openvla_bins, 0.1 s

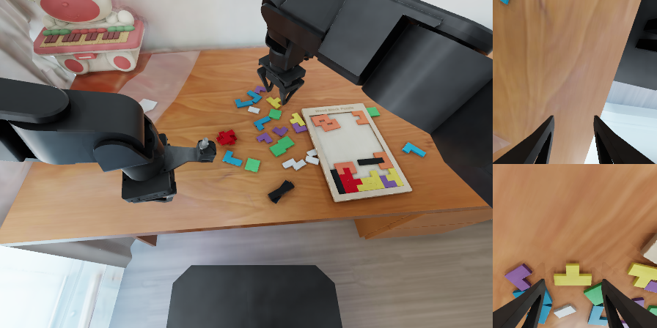R 84 -189 594, 0 49 87, 61 69 -39, 60. L -149 44 402, 1 49 87, 24 84 -48, 41. Base. Camera 449, 0 -50 -87

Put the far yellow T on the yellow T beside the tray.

127 131 130 126 127 130 152 128 128 128 128 128 128 111 128 128 128
